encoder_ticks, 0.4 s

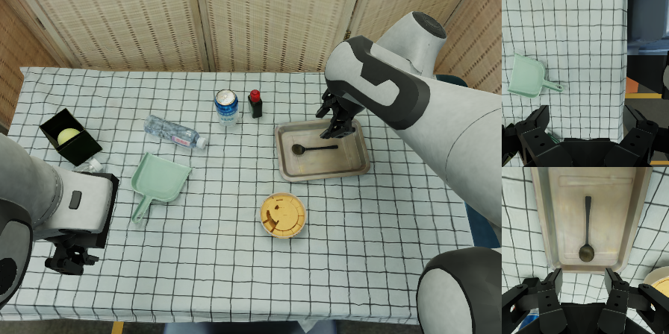R joints -6 33 9 -97 19 125 24, 665 -169 139, -4 35 -94, -98 -17 -2, 51. L joints 0 -41 -1 -153 -1 113 45, 337 246 315, 2 -1 -100, -100 0 -2, 85. Camera 233 -17 858, 39 3 -92, 6 -100 -1
1976,2422,2145,948,2269,3475,2323,51,2047,1586,2042,312,2040,3334,2561,85

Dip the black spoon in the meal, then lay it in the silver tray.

1979,2415,2140,939,2263,3473,2338,51,2047,1586,2042,312,2040,3334,2561,85
